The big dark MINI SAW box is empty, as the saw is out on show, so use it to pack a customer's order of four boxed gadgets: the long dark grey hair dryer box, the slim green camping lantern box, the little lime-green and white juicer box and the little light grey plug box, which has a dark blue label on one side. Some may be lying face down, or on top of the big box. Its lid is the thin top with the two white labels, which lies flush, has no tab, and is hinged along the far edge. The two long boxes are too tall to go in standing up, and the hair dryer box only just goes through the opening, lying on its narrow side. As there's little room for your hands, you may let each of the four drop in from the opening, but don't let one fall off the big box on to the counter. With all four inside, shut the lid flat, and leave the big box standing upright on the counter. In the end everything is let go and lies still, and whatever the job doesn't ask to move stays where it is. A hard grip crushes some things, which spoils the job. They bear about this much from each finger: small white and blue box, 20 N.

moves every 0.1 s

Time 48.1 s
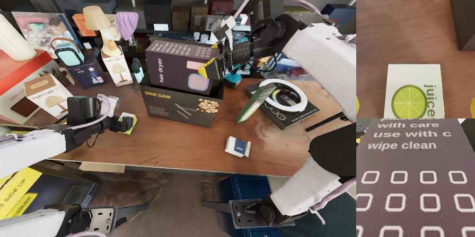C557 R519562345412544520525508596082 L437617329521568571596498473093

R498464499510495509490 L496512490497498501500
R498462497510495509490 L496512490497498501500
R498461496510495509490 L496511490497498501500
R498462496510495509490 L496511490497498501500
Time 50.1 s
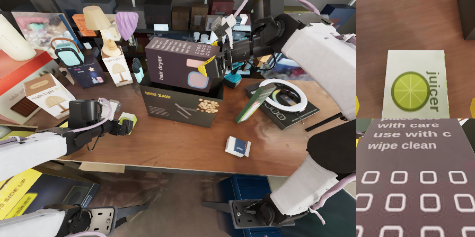C557 R518561347412542521525504597082 L435621326519570569597499474093

R499468492507496508490 L500498500
R498468492506495508490
R499468492506495508490
R499468492507496508490
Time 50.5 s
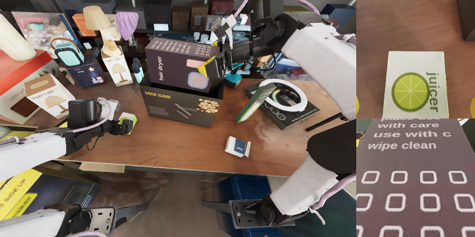C557 R518561346412542520524505597082 L435620326519570569597499475093

R499467494508496508490
R499467494507496507490
R499468493507496507490
R499467493507496507490
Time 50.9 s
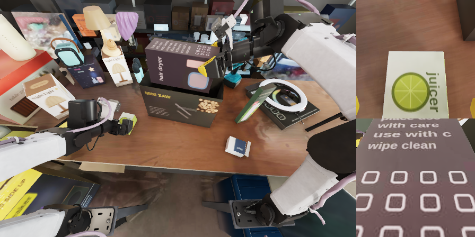C557 R518561346412542520524506597082 L435620326519570569597499475093

R498466494508496508490
R498466495508496508490
R499471496507495508490 L502507502
R499476496507494507490 L503513503
R499483498506493507490 L503521504
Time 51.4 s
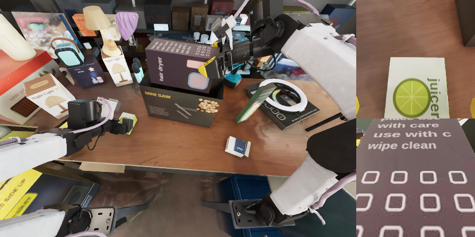C557 R519561346411542519524506597082 L436620328519567571597499475093

R499489499506493507490 L503530503496500501500
R498490499506494508490 L504531502495501501500
R498490497506495508490 L504527503496501501500
R498486495506495508490 L503519501497501500500
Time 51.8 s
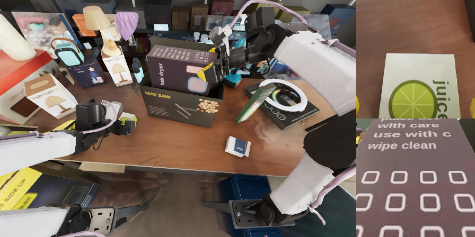C557 R519567348411543518522506597082 L435626329518568571597499476093

R498484494506495508490 L503517500497501500500
R498481494507495508490 L504515500
R498480494506495508490 L504516500497501500500
R499476493506496508490 L504515499497501500500
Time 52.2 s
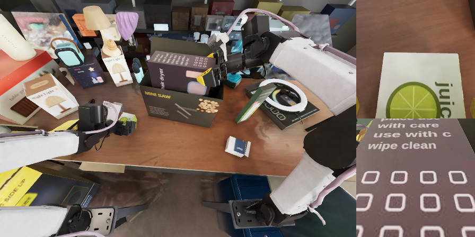C557 R519572348411543517522507597082 L435629330518568571597499476093

R498475494507496508490 L504513499497501501500
R498476494507496508490 L503513499497501501500
R499476494507496508490 L503512500
R499474493507496508490 L504512500
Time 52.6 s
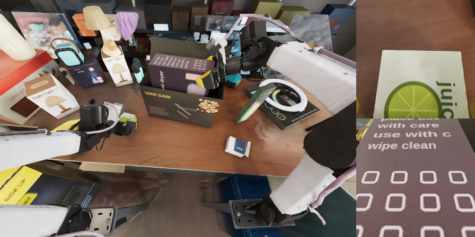C557 R519575348412544517522508597082 L435630330518569570597499476093

R499473493507496508490 L504511500
R499469494508496509490 L504510500
R499467494508496509490 L504510499
R499465493508496509490 L504509500
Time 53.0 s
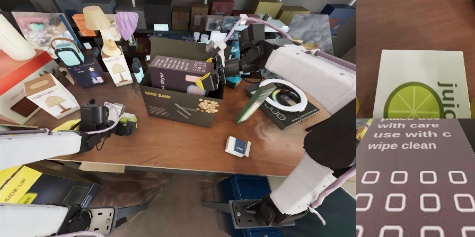C557 R519577348412544517522508597082 L435630331518569570597499476093

R498465492508496508490 L504509499
R498464492508496508490 L504509499
R498463492508496508490 L504509499
R498463492508496508490 L504509499
R498463492508496508490 L504509499
R498463492508496509490 L504509499
R498463492508496509490 L504509499
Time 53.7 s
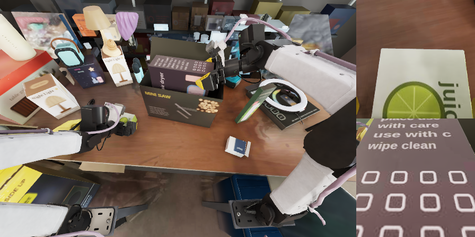C557 R518576348411543517522506597082 L435631330518569570597499476093

R499465491507496508490 L504506499
R499468491505496507490 L503502500
R499468491506496507490
R499468492506497507490
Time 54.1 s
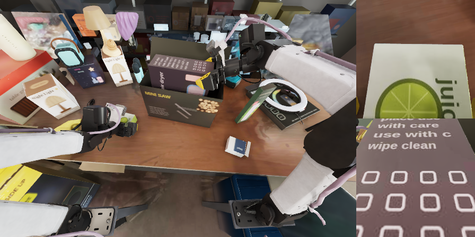C557 R518576348411542516521507598082 L436632330518570569597499475093

R499468492506497507490
R499468492506497506490
R499468492506497506490
R499468492506497506490
R499468492506497506490
R499468492506497506490
R499468493506497506490
R499468493507497507490
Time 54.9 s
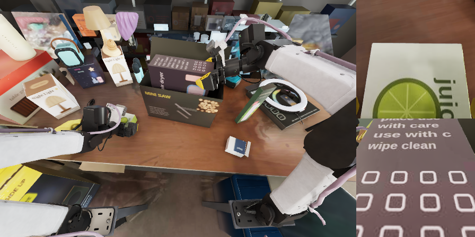C557 R518576348411542516521507598082 L436633330518570569597499475093

R499467493507497507490
R499468493507497506490
R499468492506497506490
R500468492506497506490
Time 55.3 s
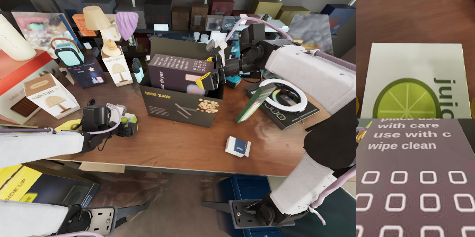C557 R518576348411542516521507598082 L436633330518570569597499475093

R499468492506497506514
R499468492506497506513
R500468493506497506510
R501475496506499504500
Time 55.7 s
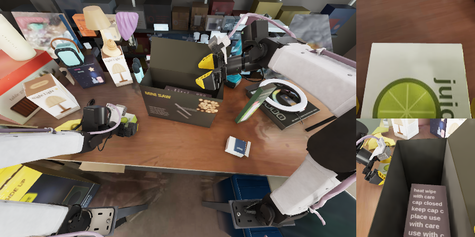C557 R518572346409538514518506598093 L436633330518570569597499475093

R502483500505500502500
R503486502504501501500
R503488502503501501500
R503488502503501501500
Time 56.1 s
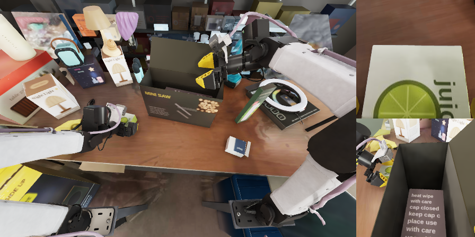C557 R517570346408536514517505598093 L436632330519570569597499475093

R504479502503502500500
R504470502503502500500
R512466502502506497500
R520469503500509494500
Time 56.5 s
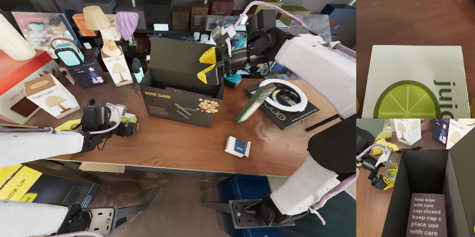C557 R518564344408537513517508598093 L436632330519570569597499475093

R532479503497515490500
R541483504498519487500
R546490503496522484500
R548492502496523483500
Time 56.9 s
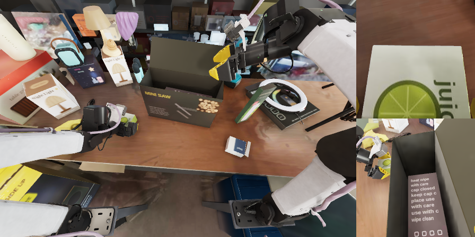C557 R530562343416549523533513593093 L436632330519570569597499475093

R549495502496523482500
R551497502495523482500
R552499502495524481500
R553500501495524481500
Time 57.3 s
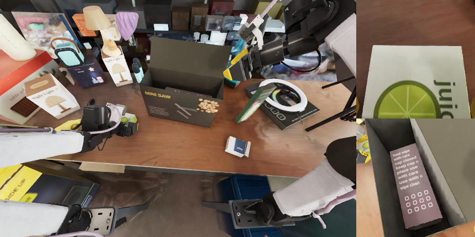C557 R543563341431564532553515583093 L436632330519570569597499475093

R554501500494524481500
R555501499494524481500
R541498501498518485500
R541499500497518485500
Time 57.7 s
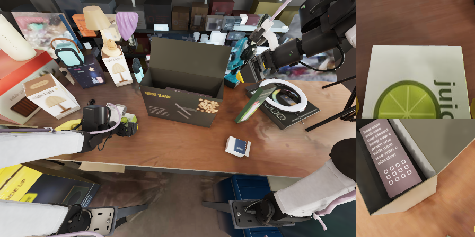C557 R556566340447577537569513571093 L436632330519570569597499475093

R545500497495519485500
R538498499497517487500
R541501500497518486500
R542504498495518486500
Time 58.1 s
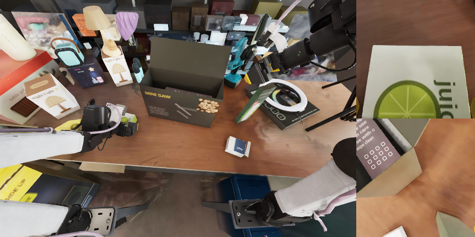C557 R566568339461584538579509561093 L436632330519570569597499475093

R539502498496516488500
R537503500496516488500
R534506500495515489500
R532507501495514490500
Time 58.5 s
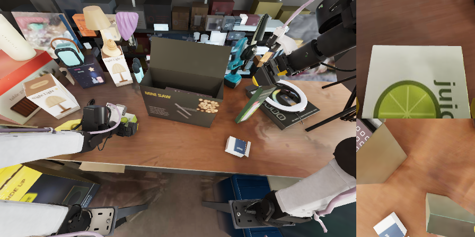C557 R574569337473589537586505550093 L436632330519570569597499475093

R528507502496512491500
R525508503496510492500
R522509503495509493500
R521510504495509494500
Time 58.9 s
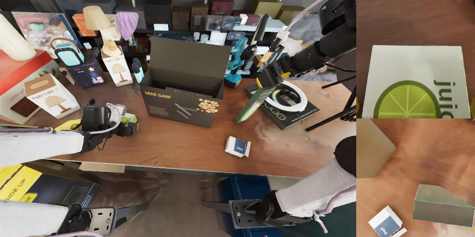C557 R579571336479591535589503545093 L436632330519570569597499475093

R520509505496509494500
R519508504497508495500
R519508503497508495500
R519509503496508495500
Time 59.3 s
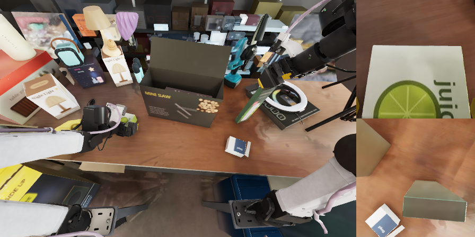C557 R581572336482592534591503541093 L436632330519570569597499475093

R516509503496507495500
R513508503497506496500
R512506503498505496500
R511506503498504496500
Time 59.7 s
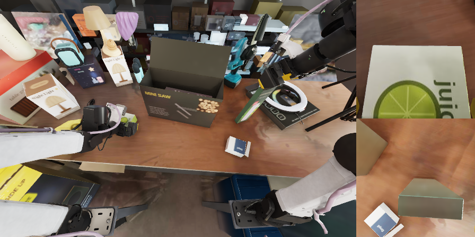C557 R582572336483593533592502539093 L436632330519570569597499475093

R511505503498504496500
R511506503498504496500
R511505503498504496500
R511505503498504496500
R511505503498504496500
R511505503498504496500
R511505503498504496500
R509504503498504497500
R506502502499503498500
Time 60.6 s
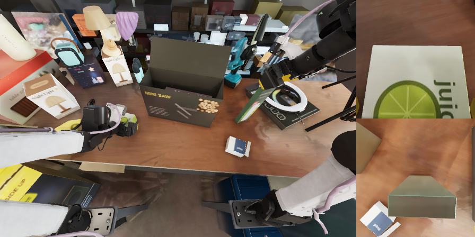C557 R585574336487594531593501537093 L436632330519570569597499475093

R503499502
R502498501
R501499501
hold
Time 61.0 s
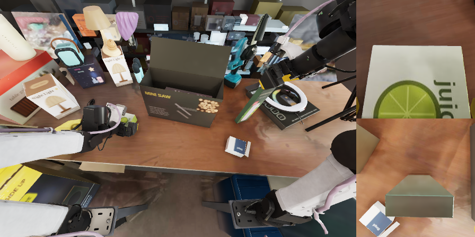C557 R585574337488594531593500536093 L436632330519570569597499475093

hold
R501505501
R501510500
R501519500
R500521498
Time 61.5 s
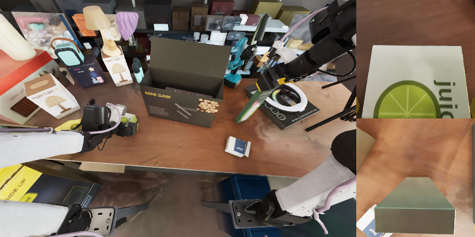C557 R585580339488594530593501536093 L436632330519570569597499475093

R499518497
R498513496
R498506495
R497504495
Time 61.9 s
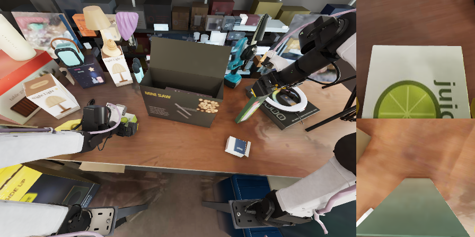C557 R586586339488595530594501535093 L436632330519570569597499475093

R497504496
R497504496
R497503496
R497500496
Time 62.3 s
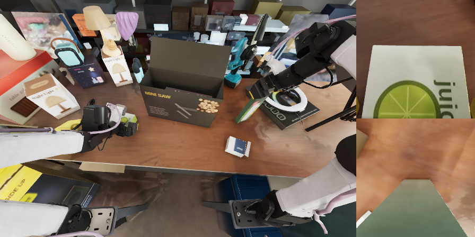C557 R586590339488595530594501535093 L436632330519570569597499475093

R497500497
R497501497503500500500
R497501497
R496498496
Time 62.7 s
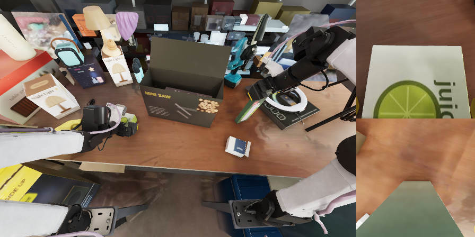C557 R586592340488595530594501535093 L436632330519570569597499475093

R496495496
R496494496
R496494496
R496494496
R496493496
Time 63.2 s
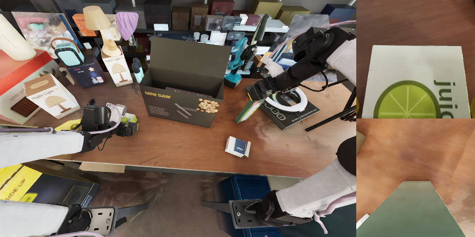C557 R586592340488594531594501534093 L436632330519570569597499475093

R497494497
R497496497
R497497498
R497497498
R497496498
R497496498
R497496498
R497496498
R497496498
R497497498
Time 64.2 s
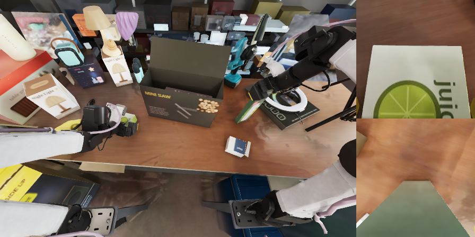C557 R586591339488594532594500534093 L436632330519570569597499475093

R498498499
hold
hold
hold
R499501500500500500495
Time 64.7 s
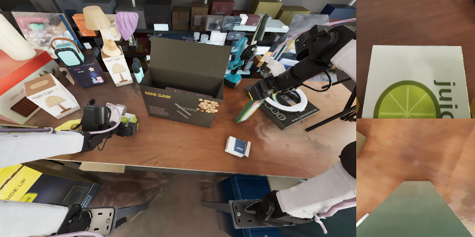C557 R586590339488594532594500534092 L436632330519570569597499475093

R499501500500500500495
R499501499500500500490
R499500499500500500490
R499500500500500500490
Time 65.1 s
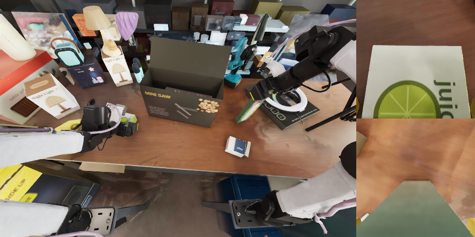C557 R585591339488594532594500534079 L436632330519570569597499475093

R499499500500500500490
R499499500500500500490
R499499500500500500490
R500499500500500500490
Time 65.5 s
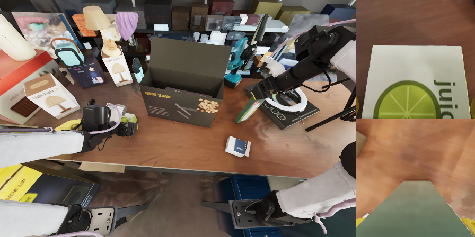C557 R585591339488594532594500534065 L436632330519570569597499475093

R499499500500500500490
R499499500500500500490
R499499500500500500490
R500499500500500500491
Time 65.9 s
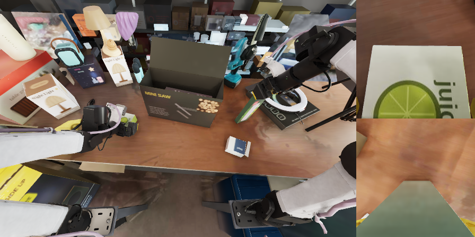C557 R585591339488594532594500534060 L436632330519570569597499475093

R499499500500499500492
R499499500500499500495
R499499500500500500505
hold
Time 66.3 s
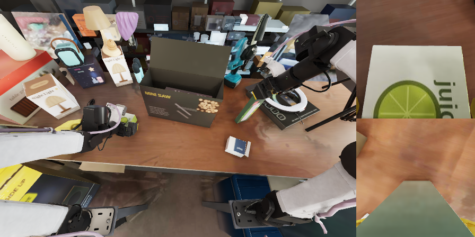C557 R585591339488594532594500534059 L436632330519570569597499475093

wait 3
R499489499501499500500
R499479498502499501500
R499458495508498504500
R500439497517496506500
R497426492523494510500
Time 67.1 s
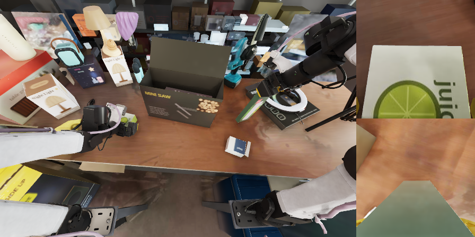C557 R585582336485592535594502535059 L436632330519570569597499475093

R496419487526493512500
R493422486527492513500
R488427486527490514500
R485433487525488515500
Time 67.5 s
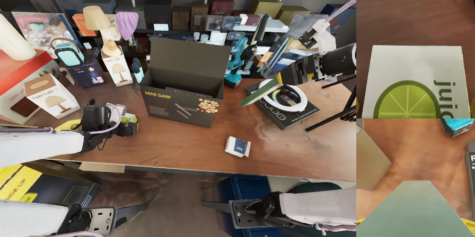C557 R585560330474579556592504538059 L436632330519570569597499475093

R482435487525487515500
R477439488525486516500
R472442488525484516500
R465449491523482517500
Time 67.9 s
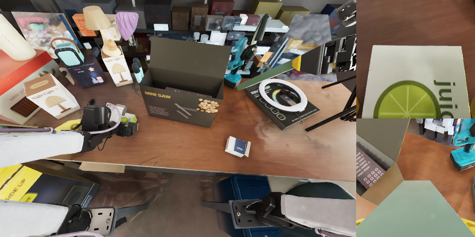C557 R580544327459560569588506548060 L436632330519570569597499475093

R461459492520480518500
R455474496516478519500
R451486500512476519500
R448496504509476518500
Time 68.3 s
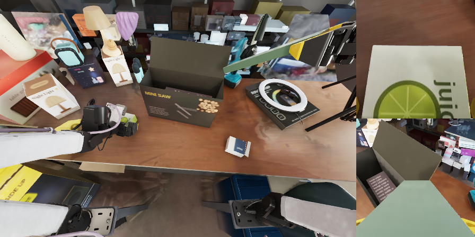C557 R569536328439539569577505564060 L436632330519570569597499475093

R447502506507476517500
R458503502504480514500
R460506502502482512500
R460507505504482511500
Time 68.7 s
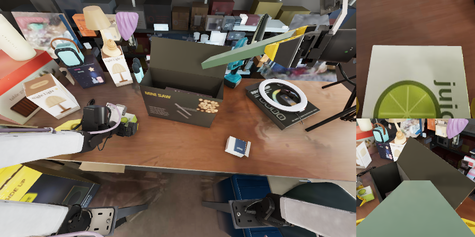C557 R555538332424526560563506577060 L436632330519570569597499475093

R460509506503482510500
R461514507501482510500
R461518511501482510500
R464524513499483509500
